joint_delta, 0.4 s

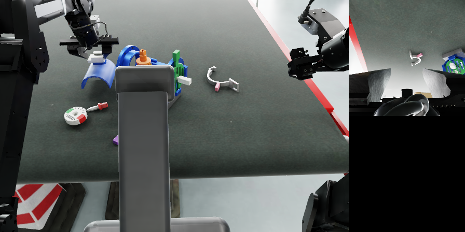R joints -23 70 56 -41 -24 -31, 315 -308 203, 62 16 -77, -26 96 -1, 59. L joints -4 146 135 -50 -2 -3, 604 210 96, 48 0 -88, 1 100 1, 52. Camera -163 -18 507, 75 -2 -66, -3 -100 -1

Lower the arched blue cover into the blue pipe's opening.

R500500500500500500501 L499498504502498500459
